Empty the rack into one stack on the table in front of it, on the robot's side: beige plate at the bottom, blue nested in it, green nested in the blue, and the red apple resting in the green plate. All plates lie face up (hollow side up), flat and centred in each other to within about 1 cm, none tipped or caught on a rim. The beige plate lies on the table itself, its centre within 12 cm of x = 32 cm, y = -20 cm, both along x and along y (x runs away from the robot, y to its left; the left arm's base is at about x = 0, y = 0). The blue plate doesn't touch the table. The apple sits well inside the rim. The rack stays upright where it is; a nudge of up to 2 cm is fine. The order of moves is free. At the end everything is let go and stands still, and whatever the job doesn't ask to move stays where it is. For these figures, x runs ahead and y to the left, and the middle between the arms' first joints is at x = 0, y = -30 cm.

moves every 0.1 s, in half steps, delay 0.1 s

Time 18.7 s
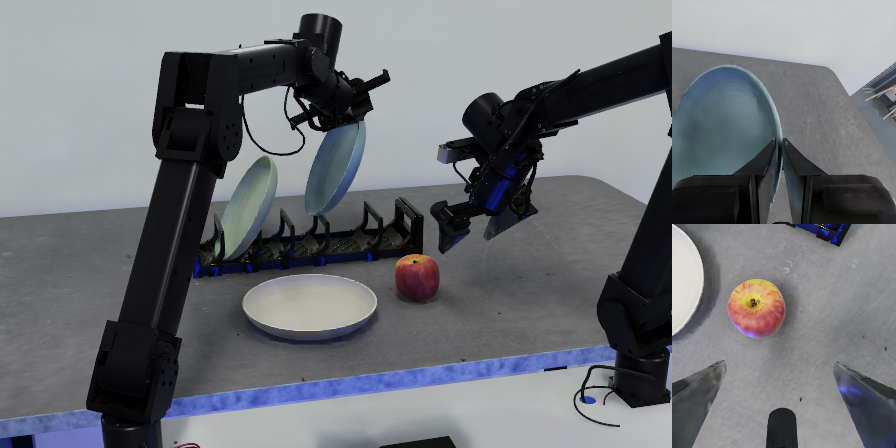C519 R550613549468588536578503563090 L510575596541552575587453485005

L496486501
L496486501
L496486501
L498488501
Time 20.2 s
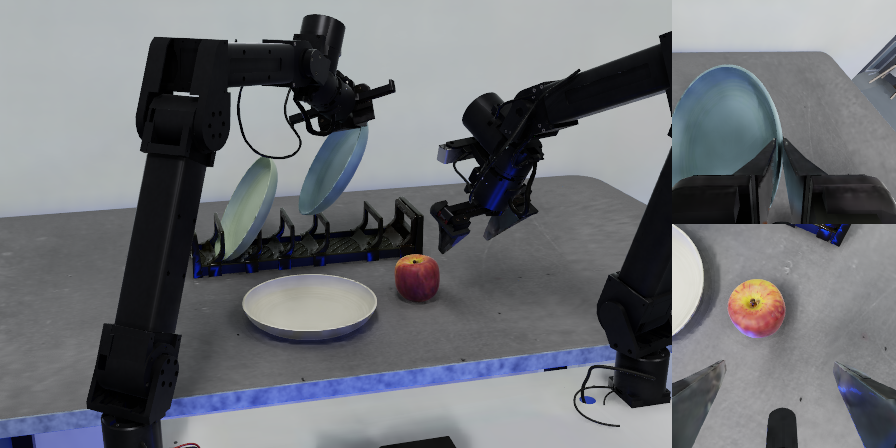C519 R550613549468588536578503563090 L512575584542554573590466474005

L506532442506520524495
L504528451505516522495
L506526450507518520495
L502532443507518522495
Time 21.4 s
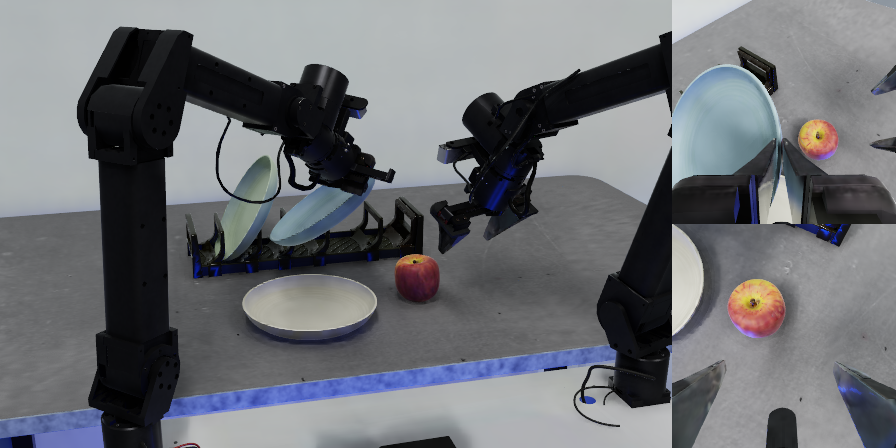C519 R550613549468588536578503563090 L510592552540564566582507443005

L490538442506520524495
L492536449505518520495
L490538448507518522495
L487540443508518525495
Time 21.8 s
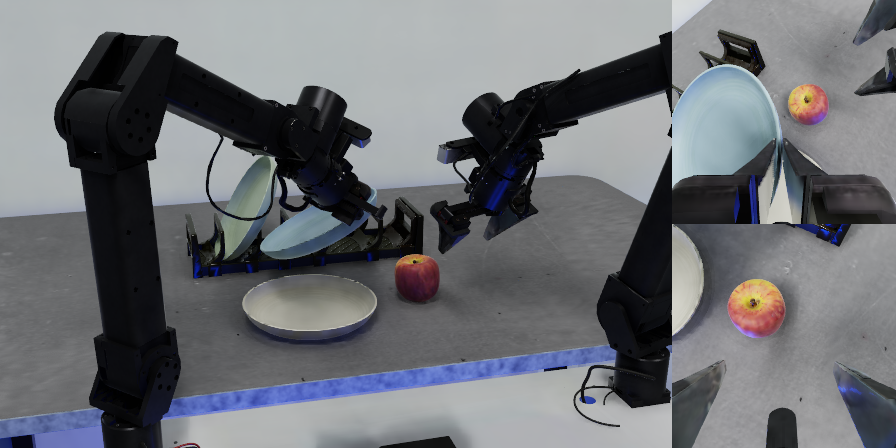C519 R550613549468588536578503563090 L508599542538567563573520434005

L489534452505516522495
L486534455505516522495
L482540448506520526495
L486534457505516522495
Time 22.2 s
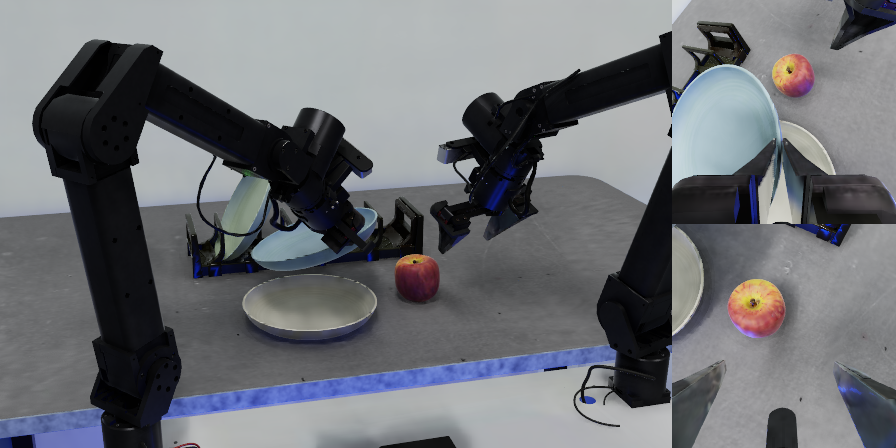C519 R550613549468588536578503563090 L506605532535570562561533428005

L487534462505516520495
L483534461505516520495
L483536461503516519495
L491520477501510513495
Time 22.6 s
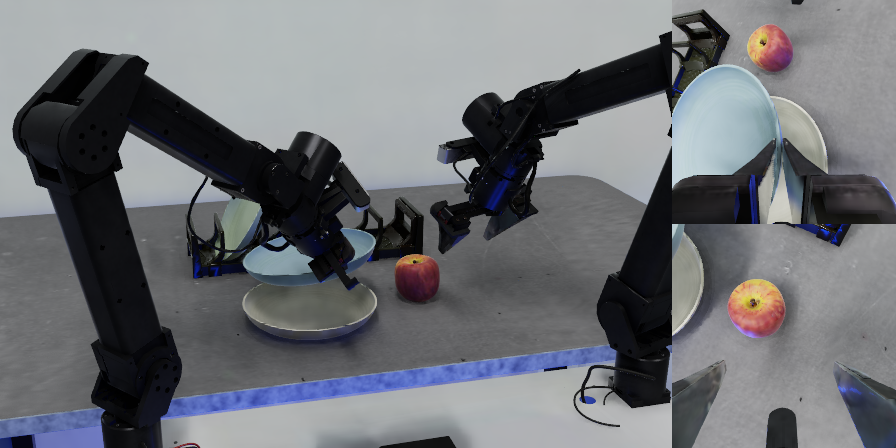C519 R550613549468588536578503563090 L503611524532573561547543423005

L494518484501508511495
L492522484501508511495
L492526484501508511495
L493520486502506509495
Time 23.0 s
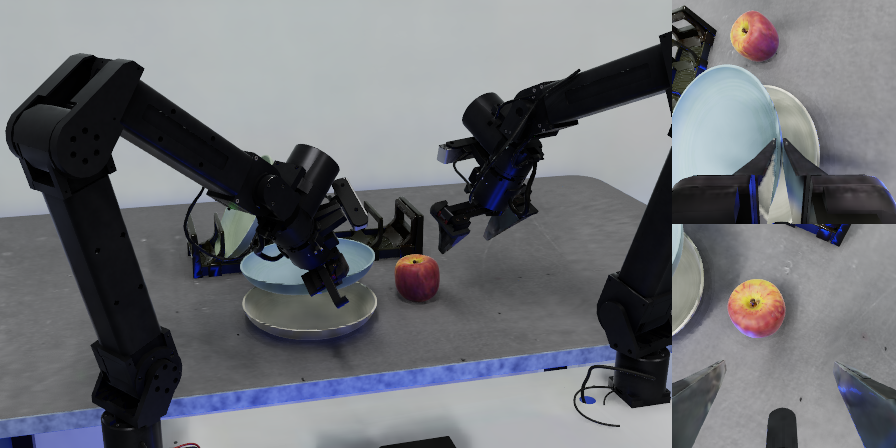C519 R550613549468588536578503563090 L501615521530574560539548421005

L495516488502504507495
L495516488501504504495
L495516488501504504495
L495516488500504506495
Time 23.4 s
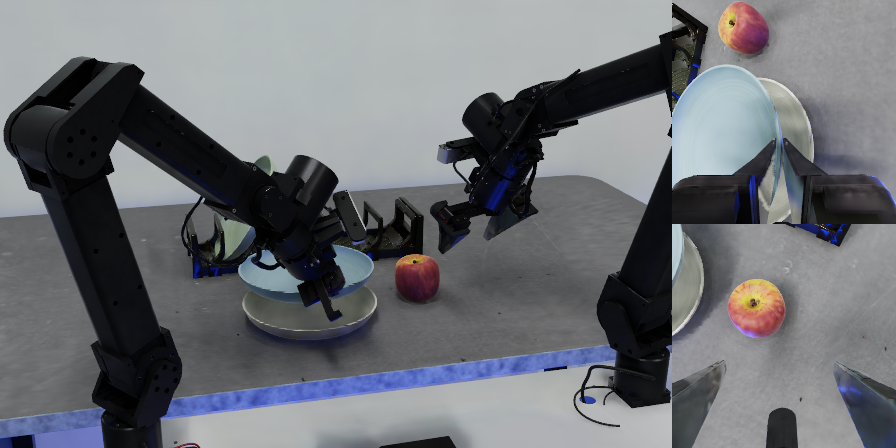C519 R550613549468588536578503563090 L500618520529574560535550421005

L496512491499504504495
L498508493
L501506496
L501504496
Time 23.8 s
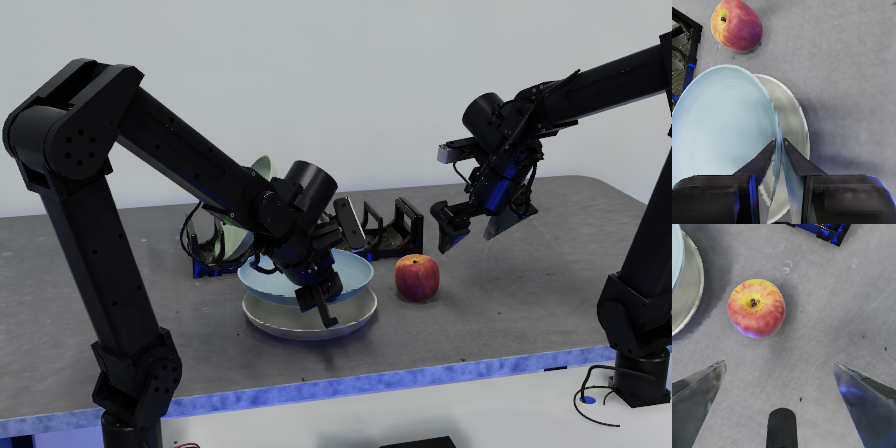C519 R550613549468588536578503563090 L499619519528575560532552421005

L501504496
L500506494
L499506496
hold
hold
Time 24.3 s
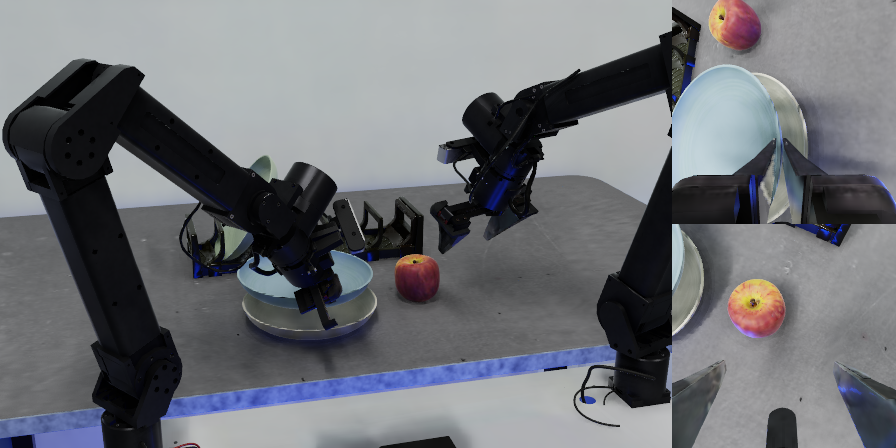C519 R550613549468588536578503563090 L499620518528575560531552420005

hold
L505504497
L507508496
L507518496500500498495
L505522497
L505518497
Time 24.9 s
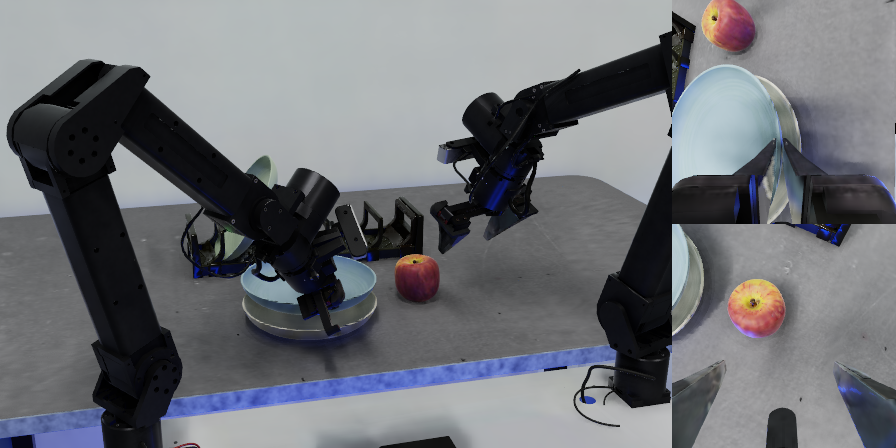C519 R550613549468588536578503563090 L500622517529575559531551420005

L504514501
L501514502
L500514502
L500508502
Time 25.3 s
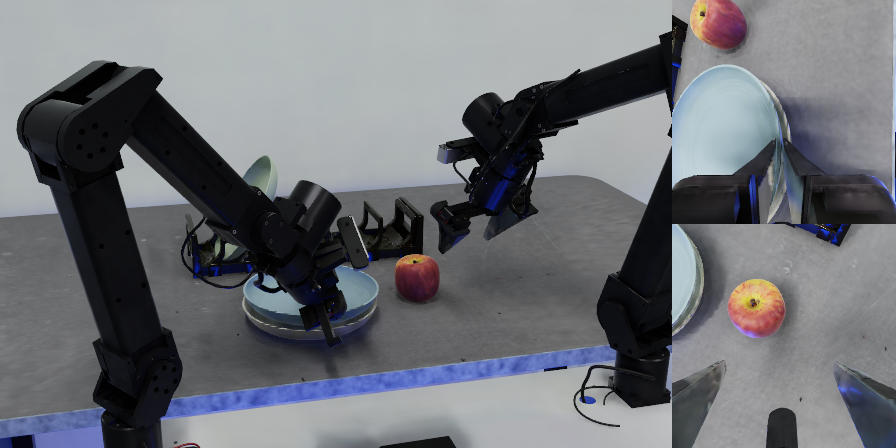C519 R550613549468588536578503563090 L501625517530575559531551420005

L500510502
L498514501
L498512501
L500504502
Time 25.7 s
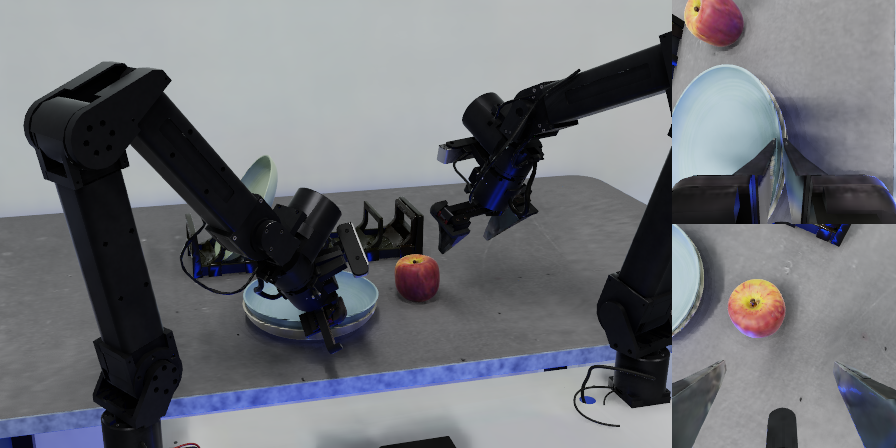C519 R550613549468588536578503563090 L501627517530575559531551420005

hold
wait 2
L500498500500500500514
L500496500500500500506
L501492496500500500505
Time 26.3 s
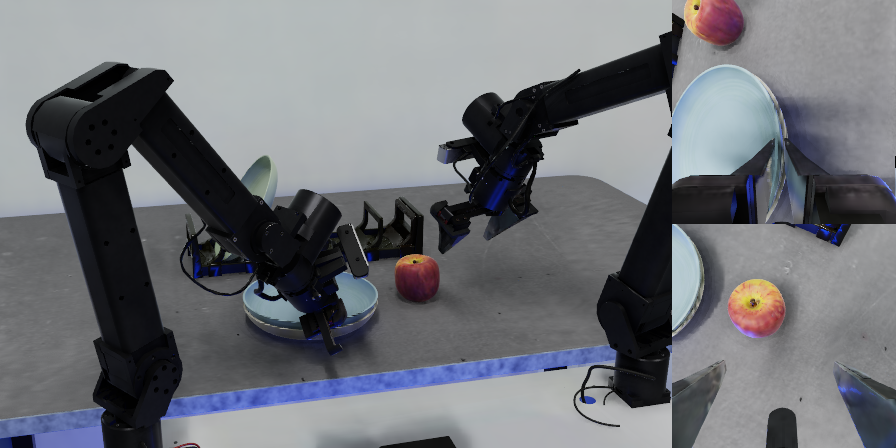C519 R550613549468588536578503563090 L501627517529575560532551420010

L500488492
L500476484
L499468479
L493460488494492492500
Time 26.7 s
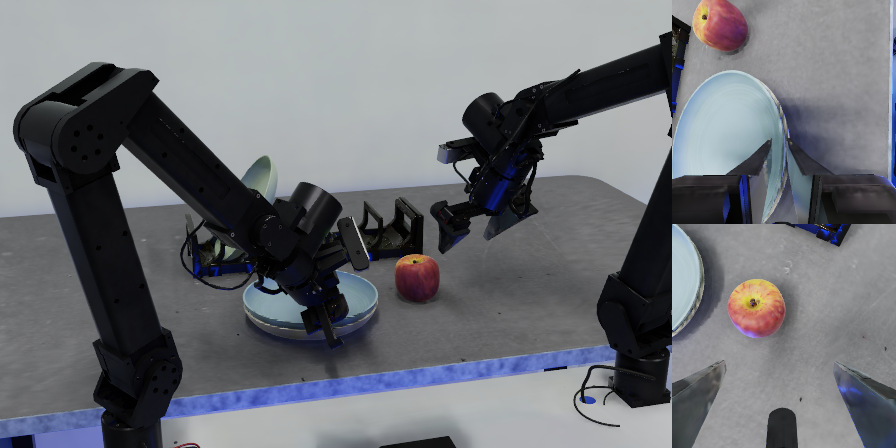C519 R550613549468588536578503563090 L501623516530574560532552421012

L484460498489482485500
L476460521485476476506
L473462534483474471506
L472464547483474469505
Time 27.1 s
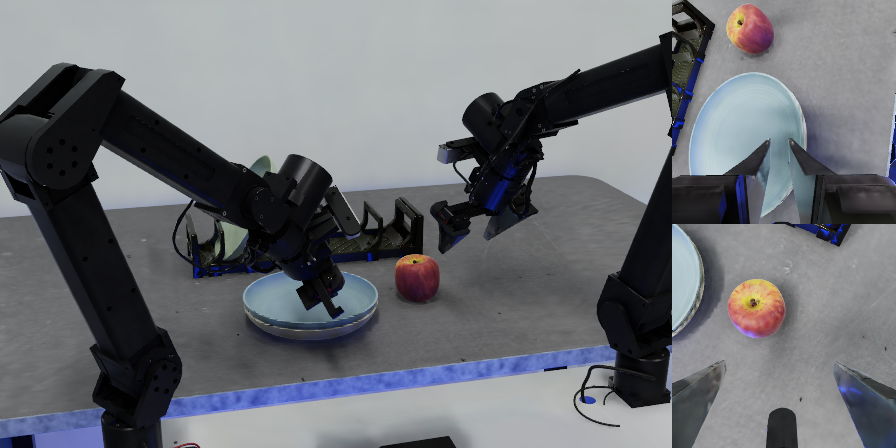C519 R550613549468588536578503563090 L498615518531573561546544423016

L473466549485476469500
L484482529488486481500
L484484531488488483500
L479478544487484478500
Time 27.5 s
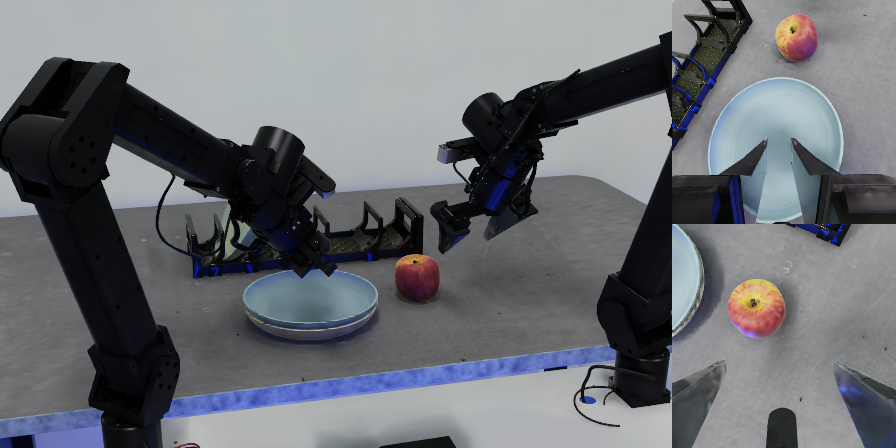C519 R550613549468588536578503563090 L493609527534572561564530429019

L480478540490484481500
L482478539489486479500
L478478548487484476500
L479480544488484481500
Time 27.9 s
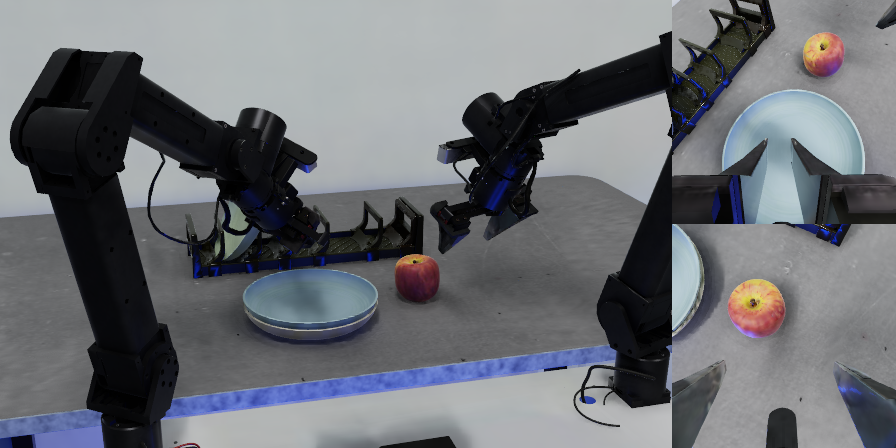C519 R550613549468588536578503563090 L489604537537570561574517435019

L479478544488484481505
L477476550487484476505
L478478546489484479500
L479478544489484479500
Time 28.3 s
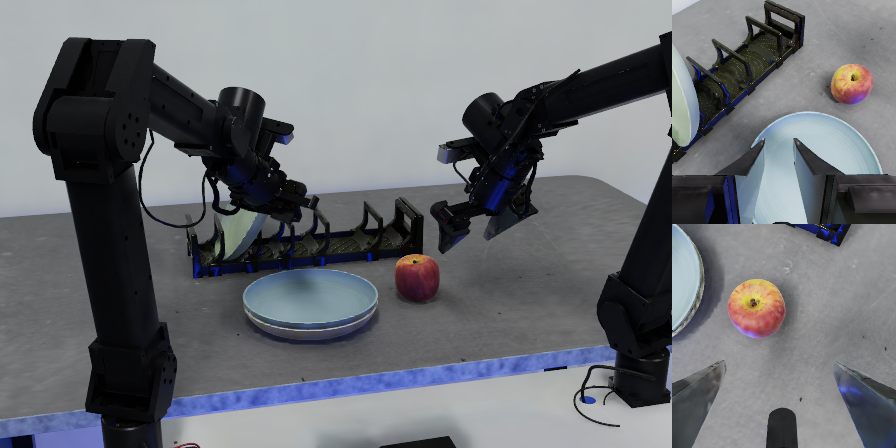C519 R550613549468588536578503563090 L484599547538568562583504445024

L475476549487482476500
L479480542489484479500
L479482542487484478500
L477478550485482476500
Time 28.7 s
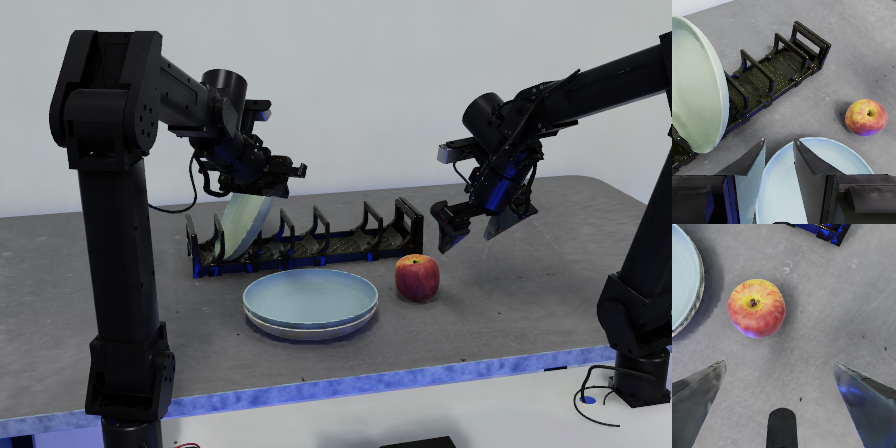C519 R550613549468588536578503563090 L479594557540566564589490455024

L480482540489484479500
L482484541487482478500
L479482550486480474500
L483488535488486481500
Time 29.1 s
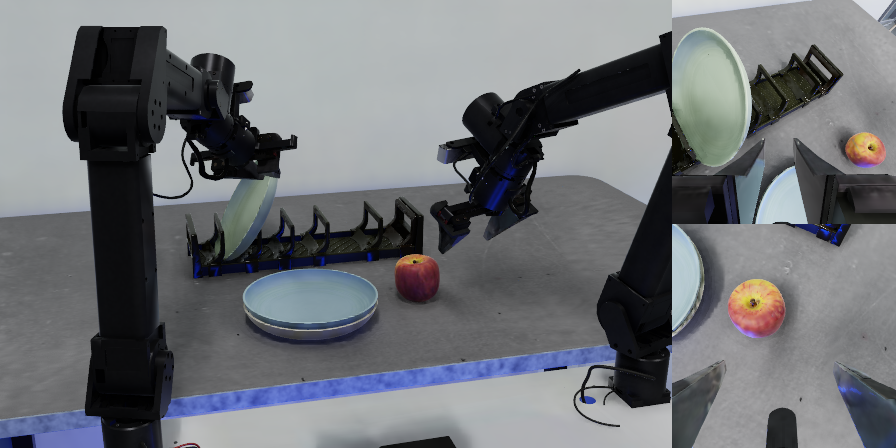C519 R550613549468588536578503563090 L475589567541564565591475467024

L484492531488486481500
L487492534488486481500
L487492536488486481500
L491498520491490487500
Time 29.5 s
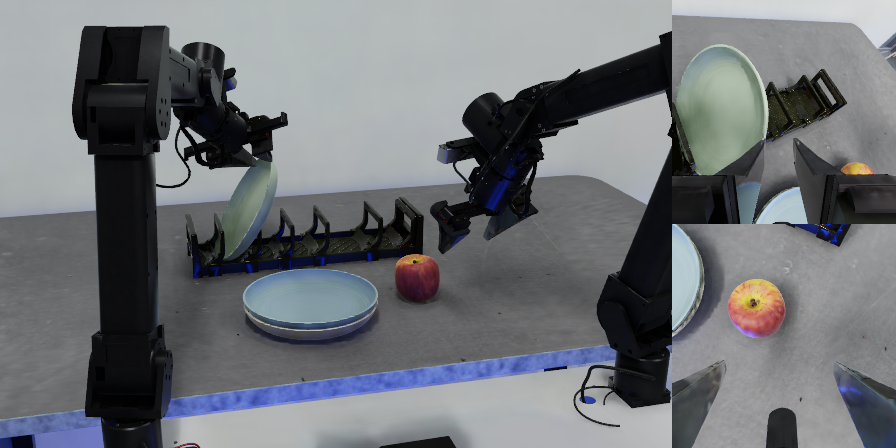C519 R550613549468588536578503563090 L472586575542562566590462479024

L498504518493492488500
L499506518493492488500
L499506520492492490500
L498504518494494490500
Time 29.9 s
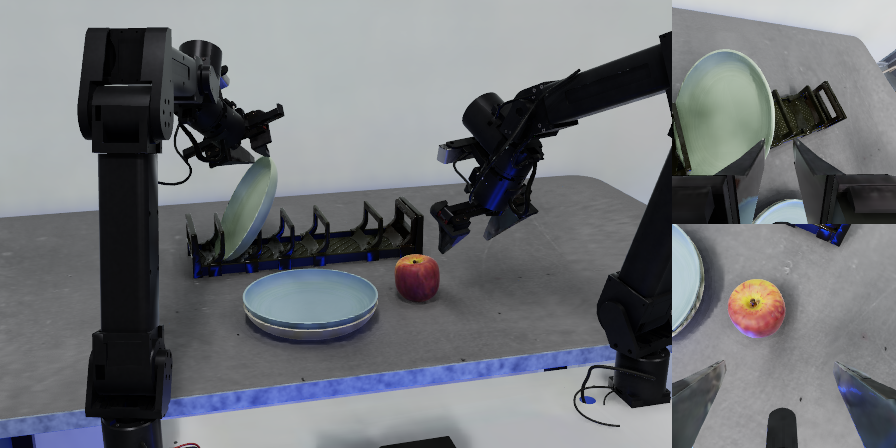C519 R550613549468588536578503563090 L471586579542562566588455486024

L498504516496494493500
L499506514496494493500
L498504516496494493500
L496504516495496495500
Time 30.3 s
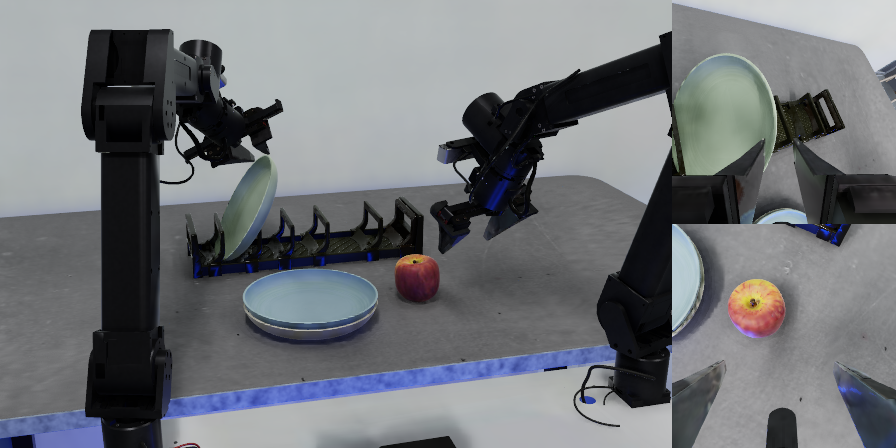C519 R550613549468588536578503563090 L471586582542561567586450491024

L498504510
L500506502
L500506498
L500508498
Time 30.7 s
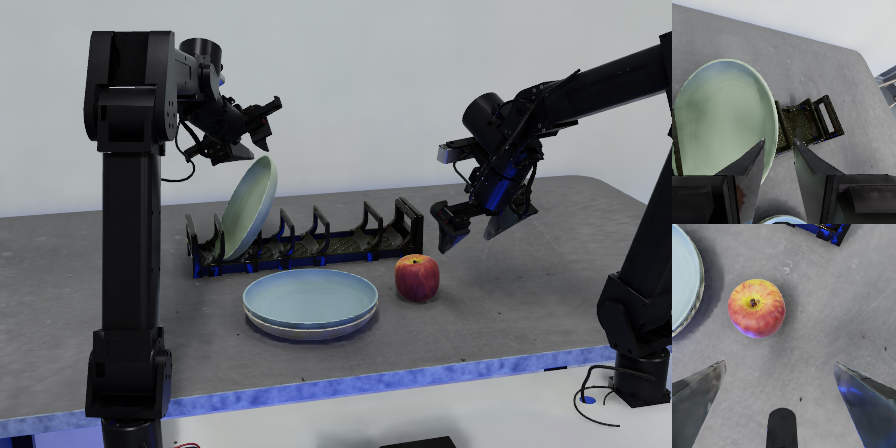C519 R550613549468588536578503563090 L470586584542561567586449492024

L500508498
L500506498
hold
hold
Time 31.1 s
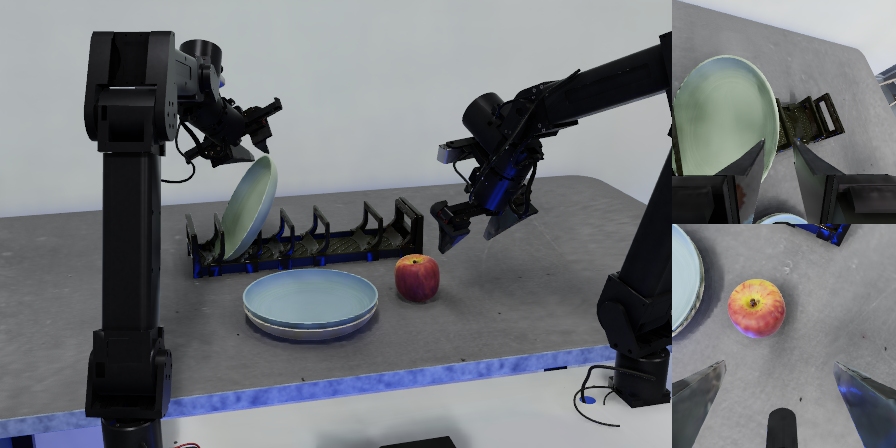C519 R550613549468588536578503563090 L470587584543561566585449493024

hold
L504512516
L509524529500500498500
L515528533
L517522531
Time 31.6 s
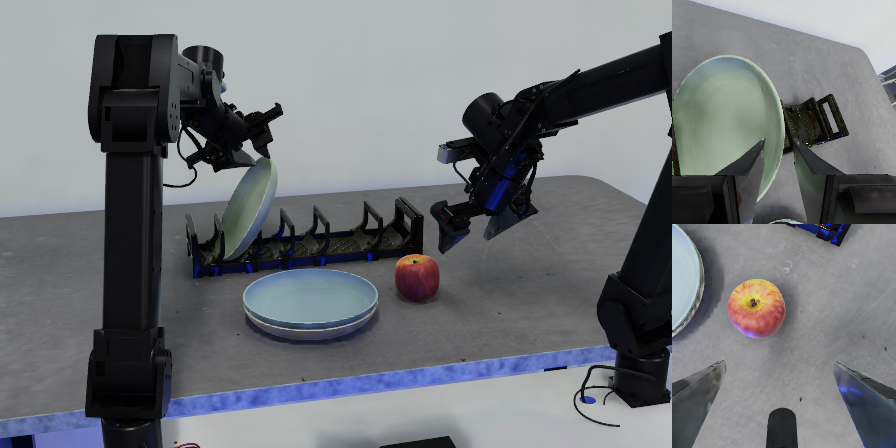C519 R550613549468588536578503563090 L471591587543562566585448493024

L516510527
L509508523
L504504516504496501495
L504502509502496500495
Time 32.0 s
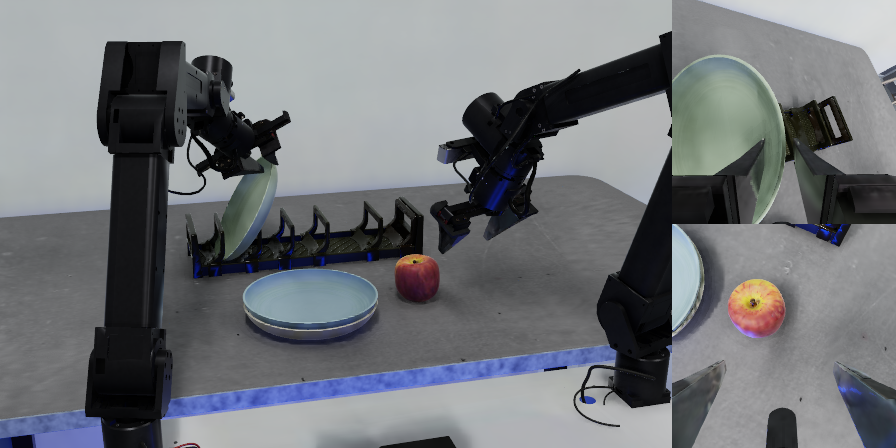C519 R550613549468588536578503563090 L473594591544561566585448493023

L502500507502498500477
L499502504500498502480
L497500503501498502493
hold
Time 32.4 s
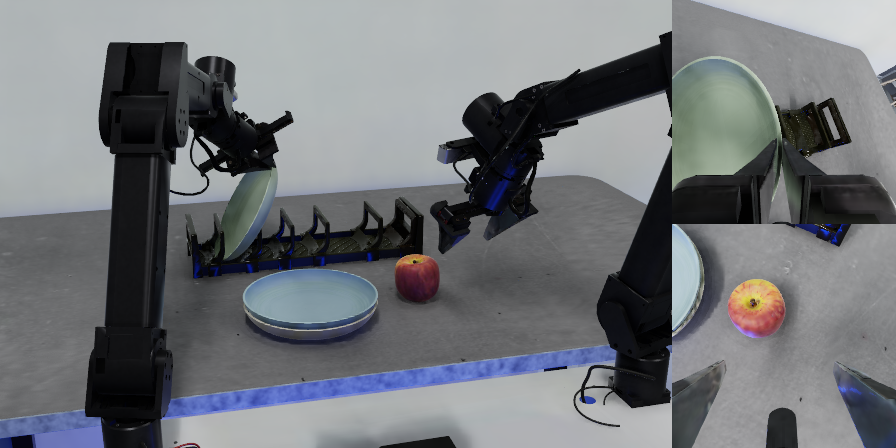C519 R550613549468588536578503563090 L474594592544561566585447492004

hold
hold
L503490503
L509478504
L516460504
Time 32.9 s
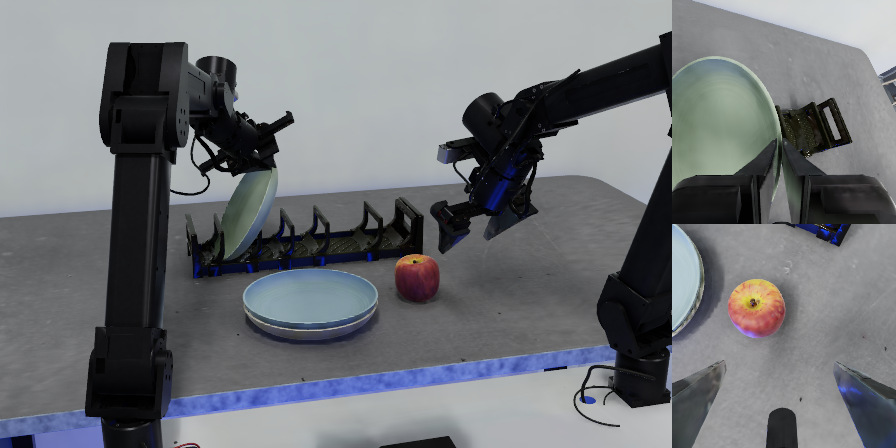C519 R550613549468588536578503563090 L475593592543561566585448493004

L521444505
L526434502
L532434498
L535436492
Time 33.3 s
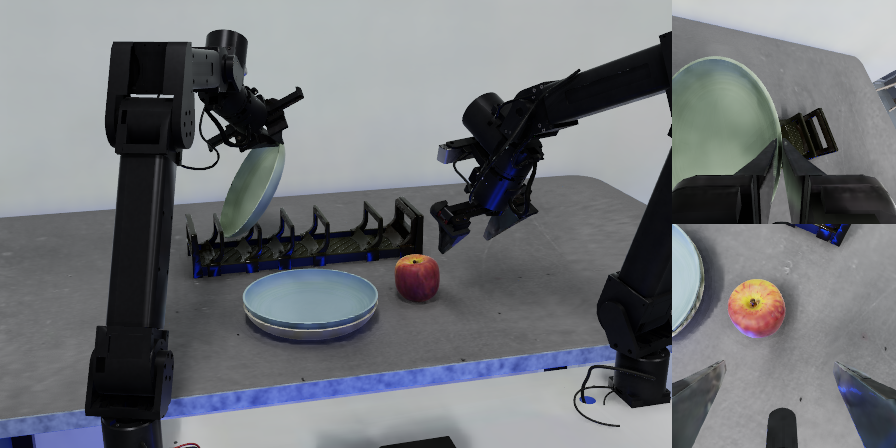C519 R550613549468588536578503563090 L478583593542561568586449493004

L535438492
L520464493
L508492494
L501504496
